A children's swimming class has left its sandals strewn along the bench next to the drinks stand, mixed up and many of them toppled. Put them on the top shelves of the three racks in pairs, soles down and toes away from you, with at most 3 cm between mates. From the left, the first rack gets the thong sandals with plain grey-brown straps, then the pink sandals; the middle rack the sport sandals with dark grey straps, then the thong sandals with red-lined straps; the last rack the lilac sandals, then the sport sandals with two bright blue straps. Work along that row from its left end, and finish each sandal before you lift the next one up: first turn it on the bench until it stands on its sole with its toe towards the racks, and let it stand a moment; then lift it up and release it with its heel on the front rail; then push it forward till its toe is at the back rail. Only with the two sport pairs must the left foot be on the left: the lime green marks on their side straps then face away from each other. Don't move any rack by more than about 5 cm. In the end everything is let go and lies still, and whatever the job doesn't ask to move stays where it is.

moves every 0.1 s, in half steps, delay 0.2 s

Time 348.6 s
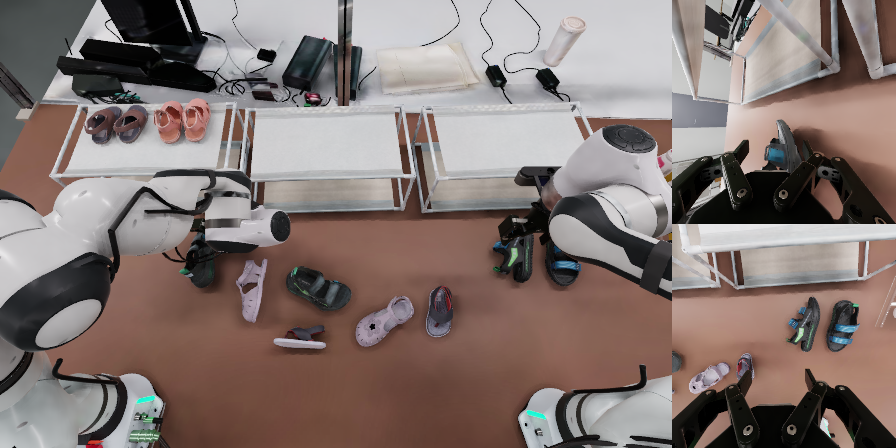C562 R608692337500600500600500500085e642584231 L408734367428564527567574503084e407597289

L542452488479504438500
L518432471472504420500
L484432434464496409500
L460438403461488406500
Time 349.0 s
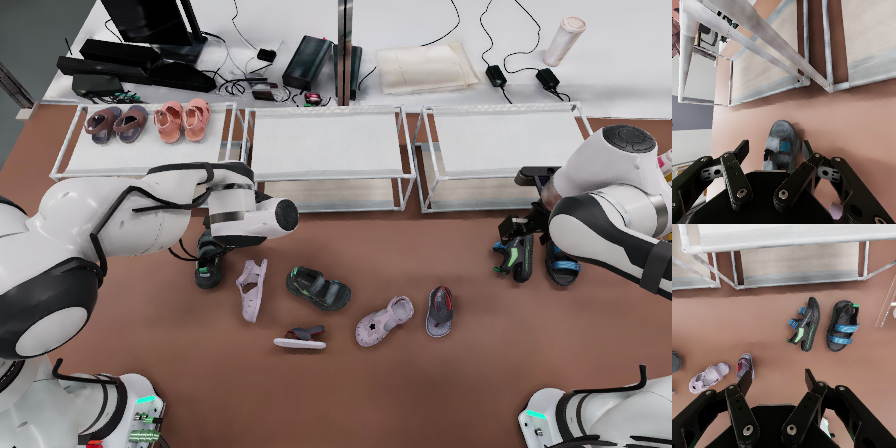C562 R608692337500600500600500500085e642584231 L419730367444579524581558497084e400593285

L453456389466482415500
L457472391473480424500
L472484415486484443500
L487492441497488457500
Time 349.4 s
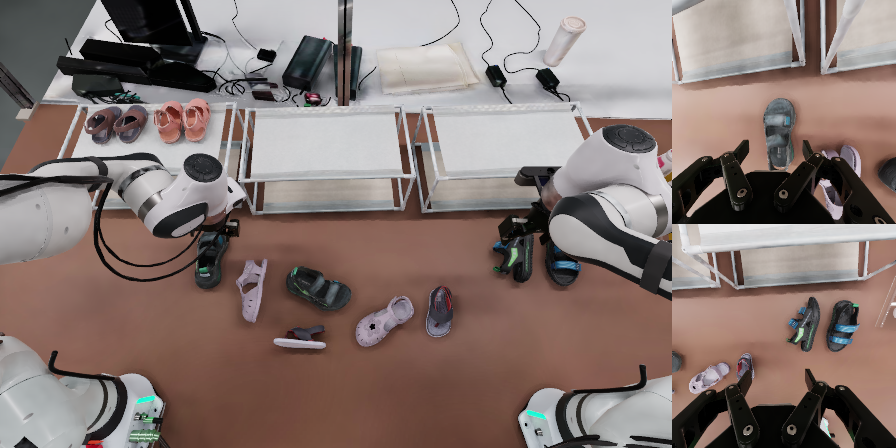C562 R608692337500600500600500500085e642584231 L412722354482598501598518497084e380583273

L500494471503494473500
L507496490504496482500
L508494501503498488500
L509494509504498491500
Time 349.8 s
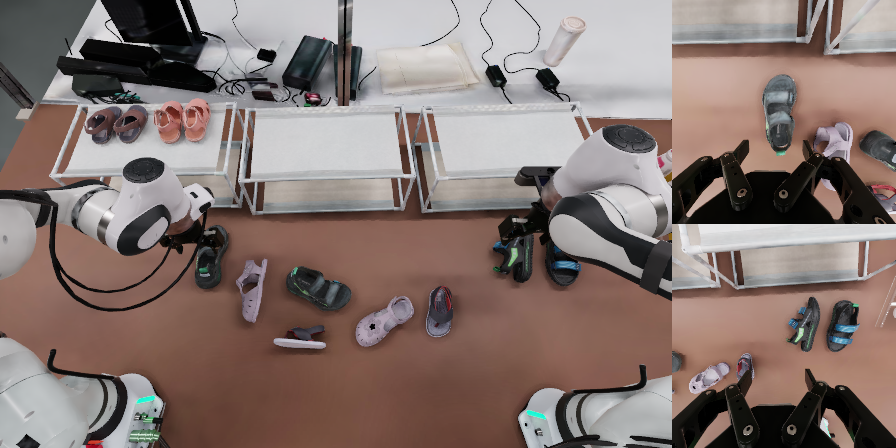C562 R608692337500600500600500500085e642584231 L409722345496600497600504502084e372581264

L509494510504500491500
L509494510504500491500
L506496507503500493500
L500496504
